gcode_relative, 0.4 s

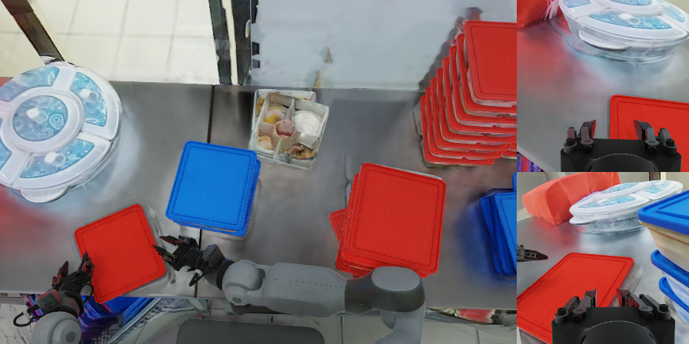R 423 263 49, 37 82 -43, 85 -49 -21, 32. L 360 476 54, 72 29 -63, 49 -85 17, 59. Camera 117 -35 1261, 41 3 -91, 7 -100 0

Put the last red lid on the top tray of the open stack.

T1 G91 G1 X-0.2 Y1.3 Z-2.6 A0.0 B0.0 C0.0 S30.9
T2 G91 G1 X0.0 Y0.0 Z0.0 A0.0 B0.0 C0.0 S58.2
